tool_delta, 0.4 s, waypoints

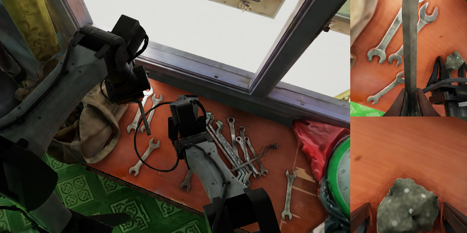R 36 752 258, 0 84 55, 100 -1 2, 66. L -101 610 279, 17 99 2, 93 -16 32, 9. Camera 767, 0 94 35, 100 0 0

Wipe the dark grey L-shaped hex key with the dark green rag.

R505501498501501501499 L500500500500500500491
